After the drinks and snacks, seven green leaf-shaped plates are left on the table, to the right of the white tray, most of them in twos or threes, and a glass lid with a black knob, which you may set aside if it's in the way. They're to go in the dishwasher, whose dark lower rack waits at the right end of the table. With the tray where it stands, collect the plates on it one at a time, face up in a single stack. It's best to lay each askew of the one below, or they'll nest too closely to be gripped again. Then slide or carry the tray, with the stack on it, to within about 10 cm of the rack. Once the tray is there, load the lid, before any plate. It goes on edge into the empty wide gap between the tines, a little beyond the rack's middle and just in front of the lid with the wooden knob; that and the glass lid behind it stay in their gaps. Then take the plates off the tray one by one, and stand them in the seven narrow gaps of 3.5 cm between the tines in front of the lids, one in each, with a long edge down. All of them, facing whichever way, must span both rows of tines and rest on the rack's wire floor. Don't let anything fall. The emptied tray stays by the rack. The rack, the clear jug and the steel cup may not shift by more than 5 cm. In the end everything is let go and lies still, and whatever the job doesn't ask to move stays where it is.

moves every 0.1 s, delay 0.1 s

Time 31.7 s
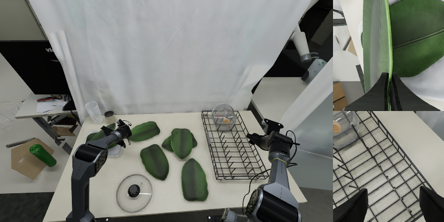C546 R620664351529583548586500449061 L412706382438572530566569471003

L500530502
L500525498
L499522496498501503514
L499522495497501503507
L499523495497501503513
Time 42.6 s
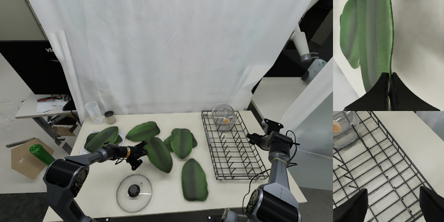C546 R620664351529583548586500449061 L476702357561571536436571469002

hold
hold
hold
L485499504499494500498
L470498508499489500498
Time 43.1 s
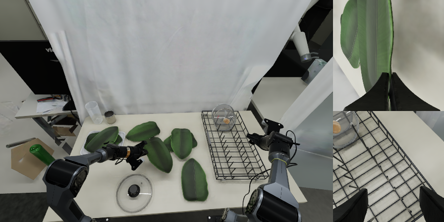C546 R620664351529583548586500449061 L476702357561570537437571469002

L447496514498480500498
L432495518498474500498
L422494520498470500498
L418494521499469500498
L417494520499469500498
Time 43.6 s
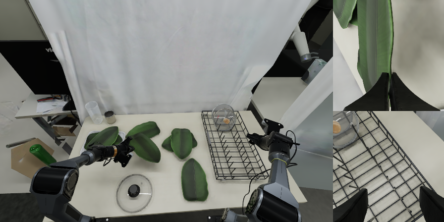C546 R620664351529583548586500449061 L453700362549570552450571451002

L418494519500469500498
L419494518500470500498
L419494517500471500498
L419494519501472500498
L418495521502473501498
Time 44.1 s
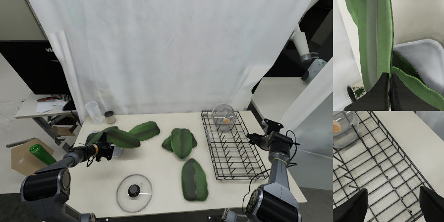C546 R620664351529583548586500449061 L417696369522569568478572434002

L424510520501476501498
L429523518500478499498
L454532513499486499498
L475535508498493500498
L490531505498498501498
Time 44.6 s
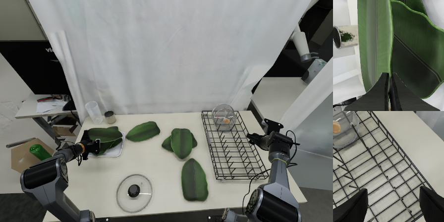C546 R620664351529583548586500449061 L393704374505569572497572431002

L497527504
L499523502
L501520501499501499498
L503518500499501499514
L503517501499501499507
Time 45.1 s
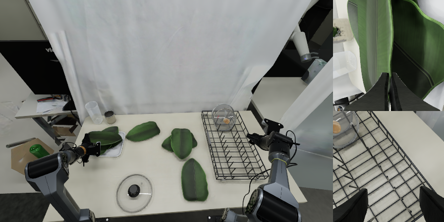C546 R620664351529583548586500449061 L392712375503570571496572430005

L503518501499501499514
L503522499497501499508
L503522499497501500514
L503521500498501500509
L503516500498501500512
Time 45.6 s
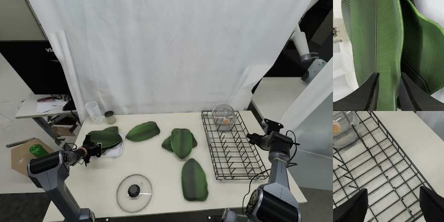C546 R620664351529583548586500449061 L391716376503569572497572431027

L505512499498502500508
L505510498
L506509498
L506509498
L505509498
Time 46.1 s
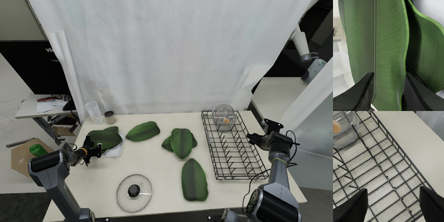C546 R620664351529583548586500449061 L391717376503569572497572431035

L505508498
L503506499
L501504499
L500502499
hold
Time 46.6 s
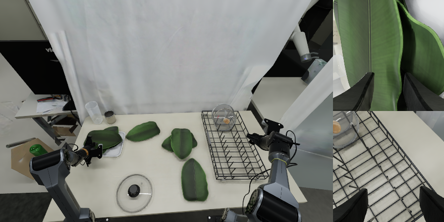C546 R620664351529583548586500449061 L392719376504570571497571430035

hold
hold
L499494492
L498488484
L507477472501501500500
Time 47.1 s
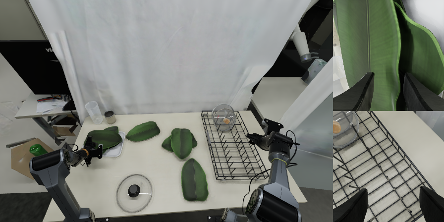C546 R620664351529583548586500449061 L393719375505571570496571429035

L515467465502503500500
L540469464501510500500
L561474466499517499500
L578485469498524500500
L586491471497528500500
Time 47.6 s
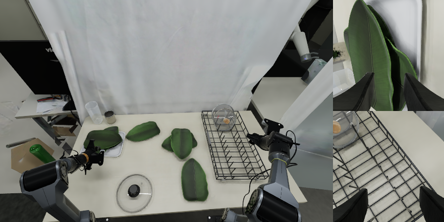C546 R620664351529583548586500449061 L407709362514571569486570430035

L587496471497530501500
L586497472498531501500
L586498471498531501495
L585498471498532500495
L584498470499532500500
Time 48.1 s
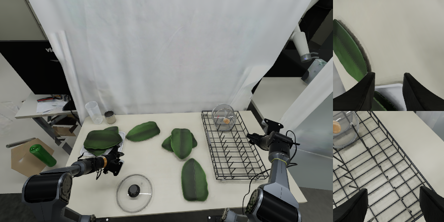C546 R620664351529583548586500449061 L443708351541574553455567441032

L583497471499531500500
L584495473500531499500
L584496473499530498500
L584498472500528498495
L584499471500527498495
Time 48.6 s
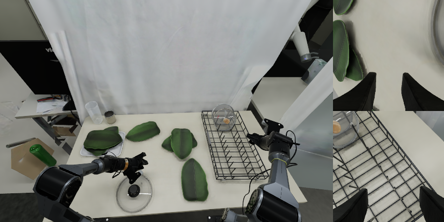C546 R620664351529583548586500449061 L478707340560575528434567466029

L584501470501526498500
L584503471501525498500
L577513475502522499500
L571521478503520501500
L551528487502514502500
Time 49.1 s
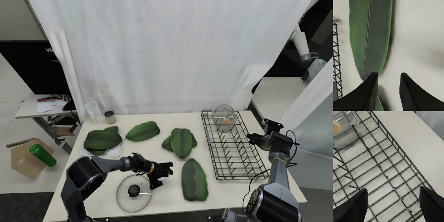C546 R620664351529583548586500449061 L512710329568573505427568493026

L534531495502508502500
L519527502501502502500
L513522504
L508510505
L505503505
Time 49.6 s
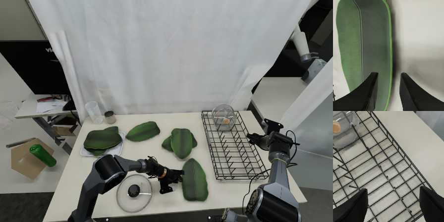C546 R620664351529583548586500449061 L524722325565576497424565502026

L504498505
L503498505
L503498505
L502498504
L502498503
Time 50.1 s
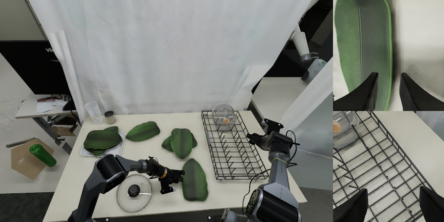C546 R620664351529583548586500449061 L525723326566575499425566501026

L502499502
hold
hold
hold
hold
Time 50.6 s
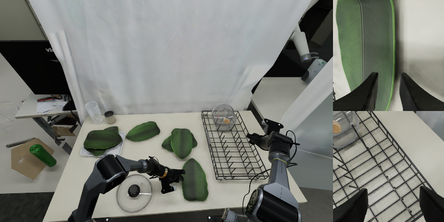C546 R620664351529583548586500449061 L525723326566575499425566501026

L500505500
L501510500
L503513500
L505513500
L508509500
L510505500
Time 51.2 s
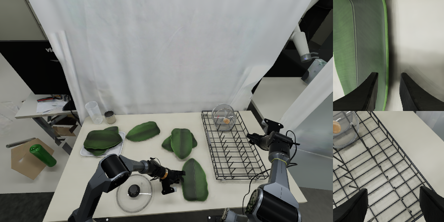C546 R620664351529583548586500449061 L526727326566575499425566501026

L511503499
L510503499
L508504499
L507504499
L503505499
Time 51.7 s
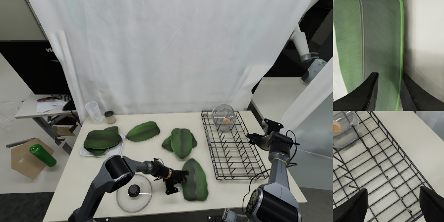C546 R620664351529583548586500449061 L531727327567574500426567501026

L501507498
L499509498500501502474
L498510498500501502474
L499507499500501501488
L498507499499500501494
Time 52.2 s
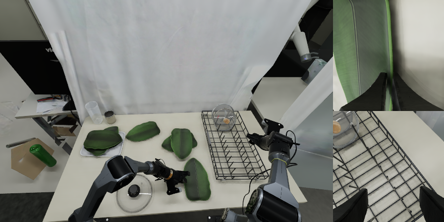C546 R620664351529583548586500449061 L532728327567575500425567502006

L498499498499500501494
L497492498499500501494
L500483498
L502474498499499500494
L506463498501499497494
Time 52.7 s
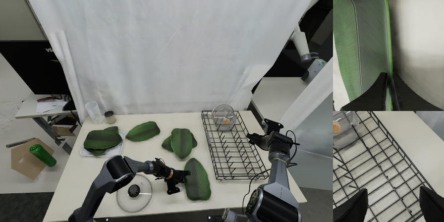C546 R620664351529583548586500449061 L533725326566575499425566501005

L509455499503498494495
L507451499504498493500
L502451499504498493500
L498456499503499493500
L498458499503499493500
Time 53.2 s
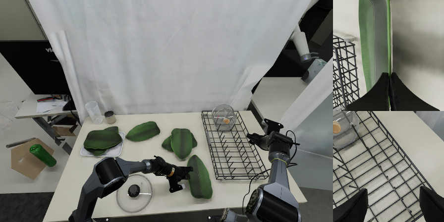C546 R620664351529583548586500449061 L535709326572570504430572501002

L498470499502500495498
L499480499501500497498
L499488499
L499491499
L499491499
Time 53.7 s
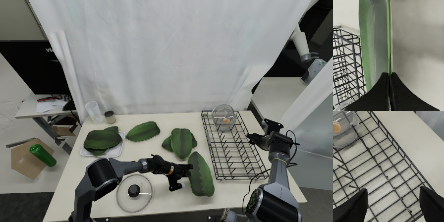C546 R620664351529583548586500449061 L535704326573568505432574501002

L499490499
L499492499
L500494499
L500497499
hold
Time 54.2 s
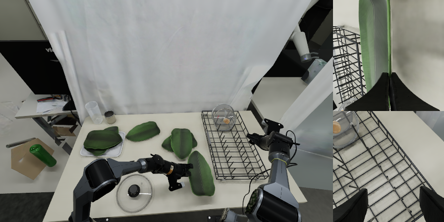C546 R620664351529583548586500449061 L535702326574567506433574502002

hold
hold
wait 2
L488500507499492501498
L476500512498485502498
L458499523496473503498
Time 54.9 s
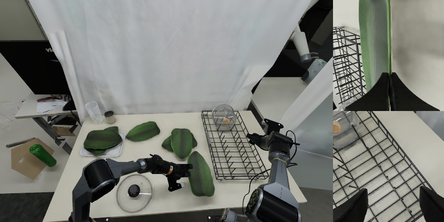C546 R620664351529583548586500449061 L533702326574567506433574500002

L446498532495463504498
L437498538495457504498
L433498539496454504498
L432498538496454503498
L432497537496454503498
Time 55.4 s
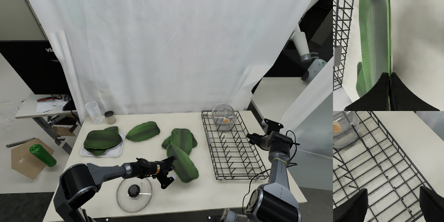C546 R620664351529583548586500449061 L511700336560572536438570464002

L433496537496455502498
L432496536496455502498
L430496535496454502498
L429496534496454502498
L428495534496454502498
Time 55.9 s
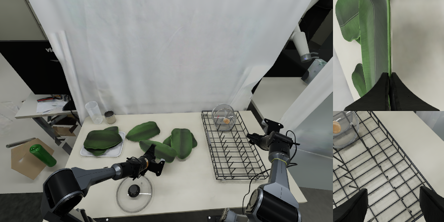C546 R620664351529583548586500449061 L485698349528575560470566431002

L429492535497454502498
L429489535498454502498
L429491535498454503498
L426494534498454505498
L424496533498454505498
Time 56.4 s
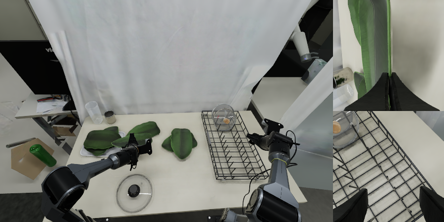C546 R620664351529583548586500449061 L454693365484577562521564426002

L422497533499455506498
L420498534500455506498
L423506536502459506498
L426515537504462506498
L447530528504473505498
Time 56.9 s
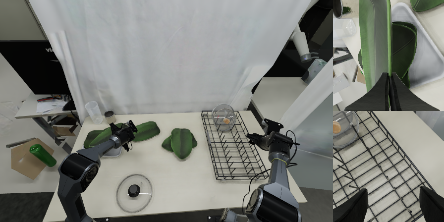C546 R620664351529583548586500449061 L426692378451575545554567449002

L465539519503484505498
L482537509501493505498
L493532506500498503498
L497524503
L498521500499500503498
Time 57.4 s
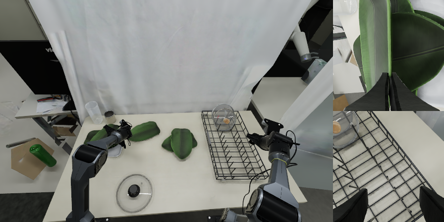C546 R620664351529583548586500449061 L416705384442572537562569463002

L498519498498500504514
L497518498498500504508
L497520498498501504514
L497523497497501503508
L497523497497501503515
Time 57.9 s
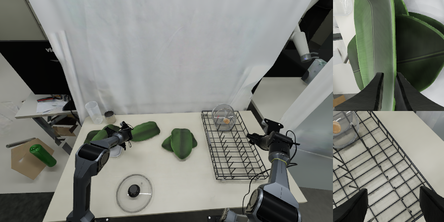C546 R620664351529583548586500449061 L415710385441571538562570464016

L496522497497500503510
L496516497497500503512
L496512497497500503507
L496509497497500503500
L497509496497500503500
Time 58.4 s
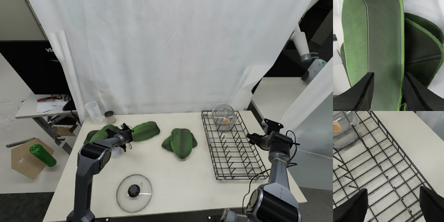C546 R620664351529583548586500449061 L416714385441571538562570464035

L497509496497500503500
L497509496497500503500
L496507497497500503500
L497504497
L497501498
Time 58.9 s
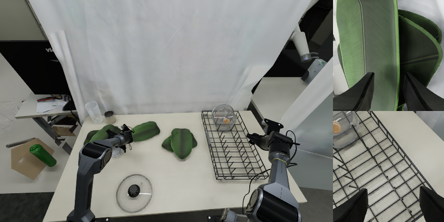C546 R620664351529583548586500449061 L415716385440571537560570462035

L498500499
hold
hold
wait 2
L507494496
L513488492
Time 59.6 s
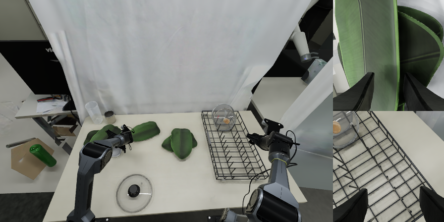C546 R620664351529583548586500449061 L414716384439571536560571462035

L529479487501499495500
L542470484502497490500
L562472487502492476500
L577477493503487463500
L587483501501485454500
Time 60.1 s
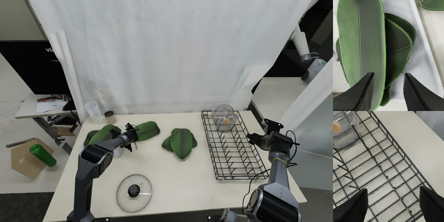C546 R620664351529583548586500449061 L428709380446577534569563465035

L591488505499484450500
L592490508496485449495
L593493509494486448495
L593496509490487448495
L591496511488487448500
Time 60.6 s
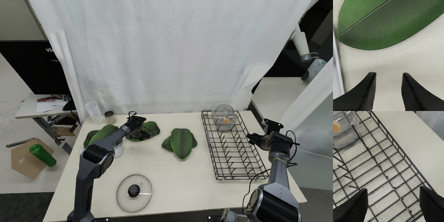C546 R620664351529583548586500449061 L463706383499597525599505485030

L592495513487488449500
L592494513486489449500
L585503513487491455500
L578511514489492461500
L556519514494494475500
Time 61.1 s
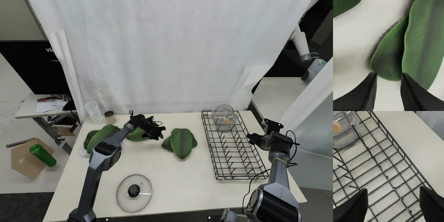C546 R620664351529583548586500449061 L500710388560580510579439508028

L538522512498496486500
L525517509502498493500
L519511508503498496500
L513502507503498497500
L509495507503498497500
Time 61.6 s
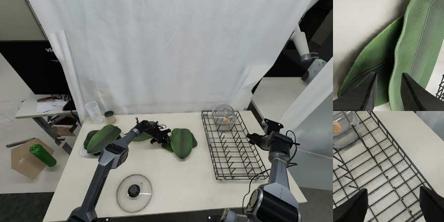C546 R620664351529583548586500449061 L508721389567574509573433512028

L507491506503498497500
L507491506503498497500
L507491506503498497500
L507491506503499497500
L506492504502499497500
